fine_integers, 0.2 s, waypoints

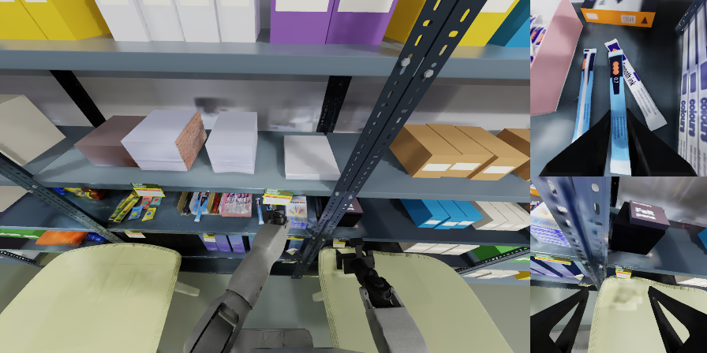R 413 -296 115, 79 -8 -61, 2 -99 16, 89. L 644 21 17, 65 15 -75, 12 -99 -9, 22. Base. Camera 157 60 842, 69 -1 -73, 0 -100 1
41260,-29616,11452,27036,1357,13178,8939,64416,2089,1670,-28199,-1252,-10510,2169,0,0,0

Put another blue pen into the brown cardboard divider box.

41236,-29660,11457,27047,1292,13182,8939,64416,2089,7670,-28158,-1202,-10549,1576,0,1,4
